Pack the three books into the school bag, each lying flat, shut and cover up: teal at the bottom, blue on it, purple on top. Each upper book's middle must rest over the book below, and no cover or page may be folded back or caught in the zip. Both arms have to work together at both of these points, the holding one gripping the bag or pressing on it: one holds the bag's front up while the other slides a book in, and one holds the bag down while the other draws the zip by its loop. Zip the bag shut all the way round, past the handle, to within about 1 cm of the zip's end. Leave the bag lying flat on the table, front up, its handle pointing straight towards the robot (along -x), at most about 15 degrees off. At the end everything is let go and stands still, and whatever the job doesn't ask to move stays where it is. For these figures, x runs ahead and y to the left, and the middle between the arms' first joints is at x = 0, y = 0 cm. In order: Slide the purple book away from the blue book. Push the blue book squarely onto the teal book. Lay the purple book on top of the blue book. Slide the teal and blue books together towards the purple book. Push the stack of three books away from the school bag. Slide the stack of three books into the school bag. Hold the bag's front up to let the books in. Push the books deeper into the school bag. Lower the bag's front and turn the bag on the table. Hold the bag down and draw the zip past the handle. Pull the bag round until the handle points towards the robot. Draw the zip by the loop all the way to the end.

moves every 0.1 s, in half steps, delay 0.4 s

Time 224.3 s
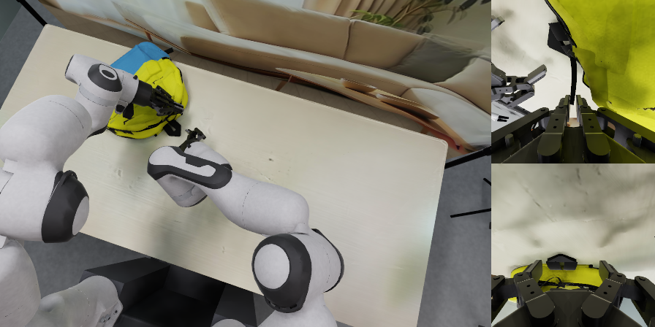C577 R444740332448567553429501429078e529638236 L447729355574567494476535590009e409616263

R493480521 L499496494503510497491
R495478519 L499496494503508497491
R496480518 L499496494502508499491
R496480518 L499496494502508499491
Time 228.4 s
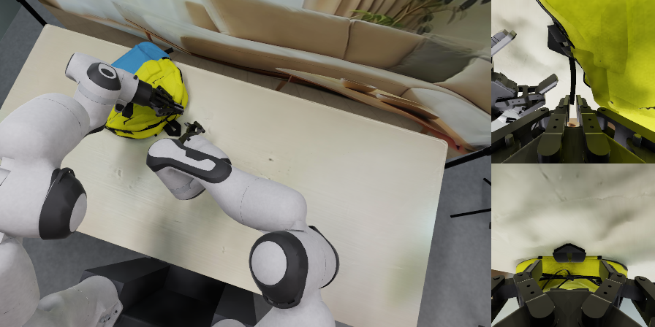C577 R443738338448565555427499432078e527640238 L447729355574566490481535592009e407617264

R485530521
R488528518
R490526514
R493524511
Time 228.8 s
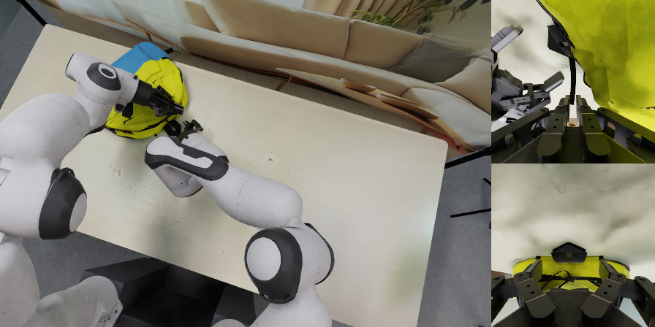C577 R441739340447565555427499431078e525641239 L447729355574566490481535592009e407617264

R494524509
R494520507
R495514505
R497508505
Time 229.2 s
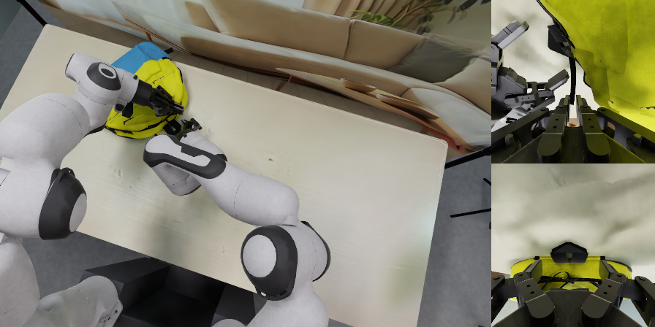C577 R440740341447565555427499431078e524642240 L447729355574566490481535592009e407617264

R499504504
R499504504
R500504502
R500504502
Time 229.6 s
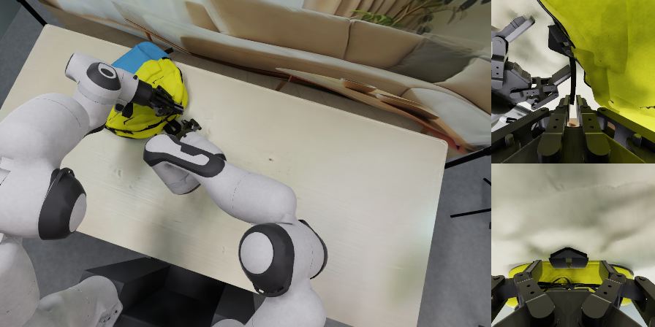C577 R439743342448565555427499432078e523644241 L447729355574566490481535592009e407617264

R500504502
R500504502
R500504502
R498504501
R498504501
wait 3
R500500500502498499460
R500500500502500500460
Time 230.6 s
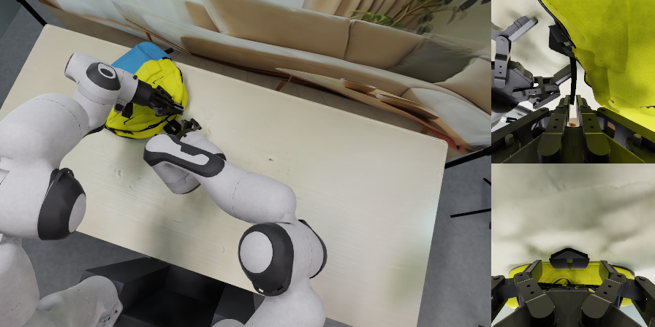C577 R439743342448565555427499432078e522644241 L447728354575566490481535592009e407617264

R500500500502500500460
R502500500502500500460
R500498498502500500460
R500500498500500500460
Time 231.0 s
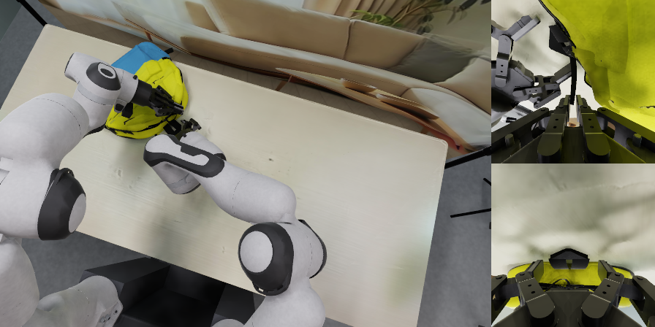C577 R439743342447565555428500431070e522645241 L447728354575566490481535592009e407617264

R500500498500500500460
R500500498500500500460
hold
hold
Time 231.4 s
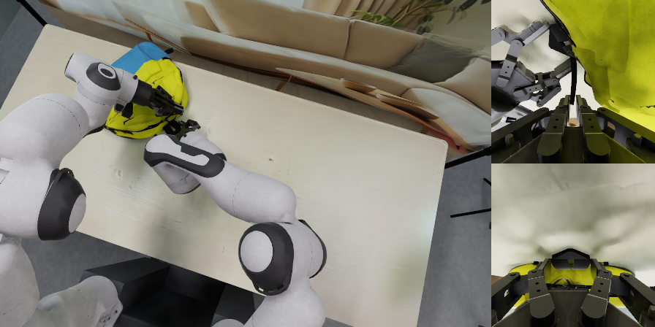C577 R439743343447565555428500431055e522645242 L447728354575566490481535592009e407617264

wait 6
L508500500502506500491
L518500502502514500491
L526500504502518500491
L532500505500520500491
L535504510500516500491
L534506514500512500491
L533508518500504500491
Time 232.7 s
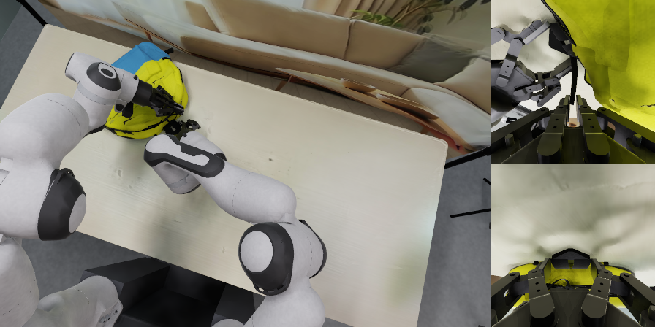C577 R439743343447565555428500431054e522645242 L448728354574566490482535592009e407617264

L532508520498498500491
L531508526498490500491
L531508532498484500491
L530508538498478500491
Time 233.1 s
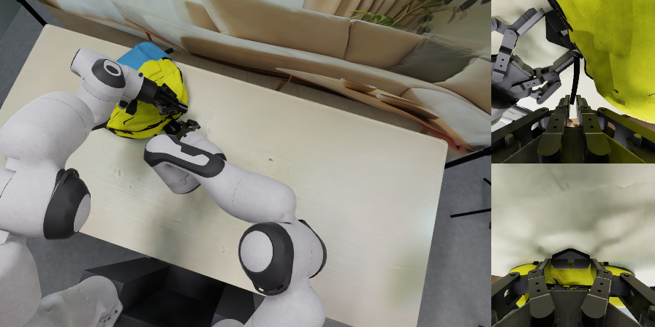C577 R439743343447565555428500431054e522645242 L451728355574566487486533593009e408618264

L528508539498474500491
L523508540498472500491
L519508542500470502491
L513508540499468504491
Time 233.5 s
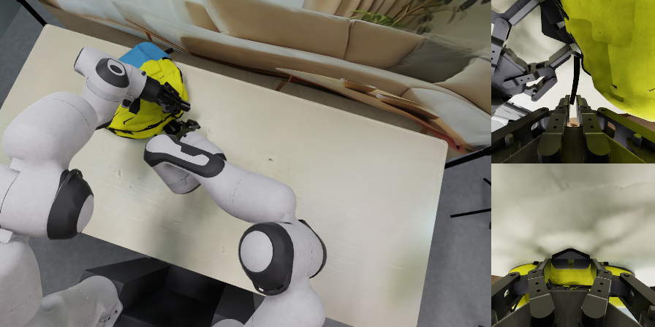C577 R439743343447565555428500431054e522645242 L453728357574567490482534592009e410619264

L509510541499466504491
L505510530500474502491
L500510527499478504491
L496512524499478504491
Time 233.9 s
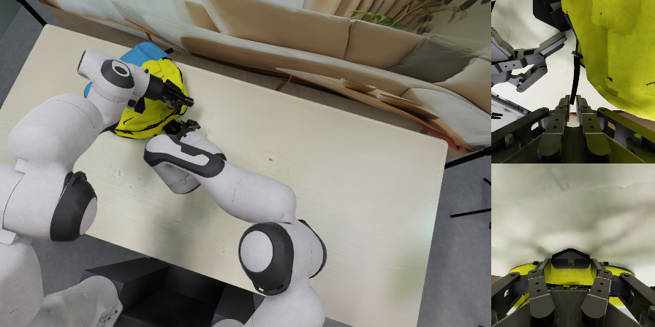C577 R439743343447565555428500431054e522645242 L456728362574567498471535589009e411619264

L496512524499480504491
L496512526501478504491
L494512525501478504491
L494512525501478506491
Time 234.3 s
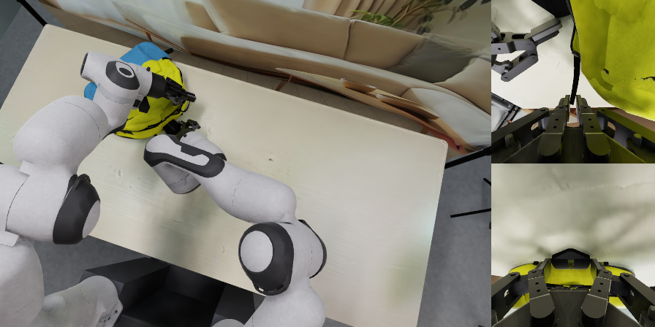C577 R439743343447565555428500431054e523645242 L457728366573568506460535585009e413619263

L493512519501484504491
L493512513501488504491
L491512510501492502491
L492512508501494502491
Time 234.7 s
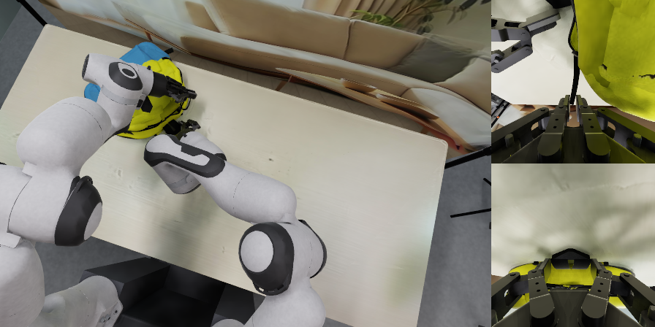C577 R439743343447565555428500431054e523645241 L458728369571569512452536580009e414619263

L492512508503496503491
L492512508
L492512508
L492512508
